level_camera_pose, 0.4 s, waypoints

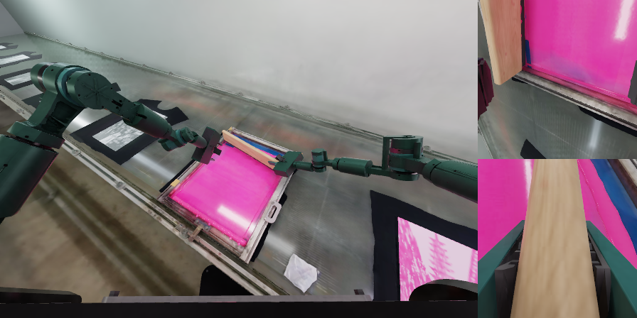R 195 739 630, -56 55 62, 65 -17 74, 23. L -120 603 580, 18 83 53, -43 55 -72, 80. Base. Camera 833, 0 75 66, 100 0 0
R549685408444555562565483574023 L470651395518583553457555428080 B500500500

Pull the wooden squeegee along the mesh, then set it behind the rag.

R535685384437555555552477582017 L472672401518583553457555429080
